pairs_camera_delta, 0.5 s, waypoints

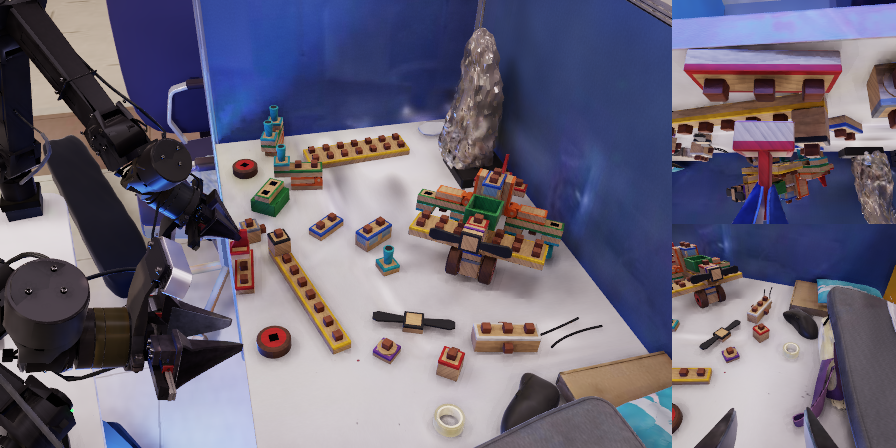R -115 116 653, 88 5 46, 38 49 -78, 38. L -164 15 1016, 71 48 51, -13 -63 77, 5. Camera 740, 0 -78 -63

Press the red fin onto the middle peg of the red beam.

R: position x=+0 y=+0 z=+0 rotation rx=+0.0 ry=-0.1 rz=+0.1 grip=-1 | L: position x=+4 y=+13 z=+9 rotation rx=-0.3 ry=+0.0 rz=+0.6 grip=-5
